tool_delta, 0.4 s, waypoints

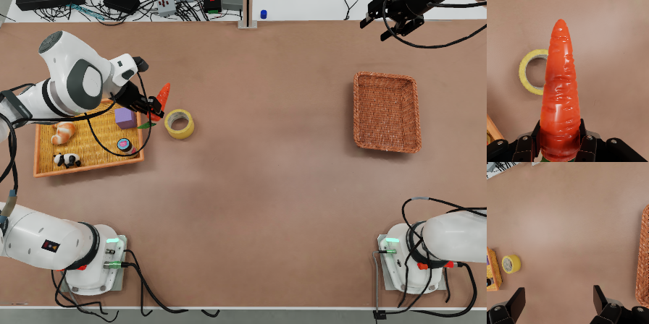R 346 629 606, -49 87 6, 87 49 -8, 80. L -290 823 463, 39 92 0, 89 -38 -25, 42. Camera 1042, -1 94 34, 100 1 0

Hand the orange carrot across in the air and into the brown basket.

R453399627544506505499 L585650542482504492461
